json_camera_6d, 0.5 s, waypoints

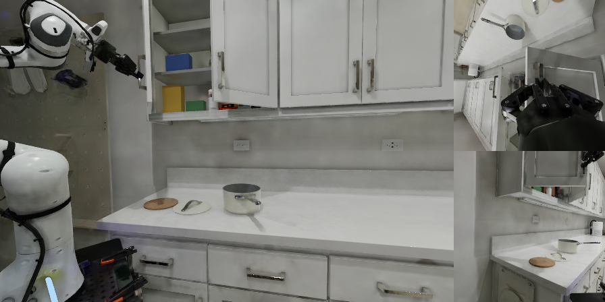R -375 -321 805, 67 44 59, -65 -2 76, 14. Camera 356, -2 -100 -5
{"arm": {"position": [-0.375, -0.321, 0.805], "rotation": [-0.347, 0.898, -0.270, -0.652, -0.024, 0.758], "gripper": 0.014}}

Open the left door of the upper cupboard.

{"arm": {"position": [-0.454, -0.320, 0.794], "rotation": [-0.378, 0.894, -0.241, -0.594, -0.034, 0.804], "gripper": 0.000}}
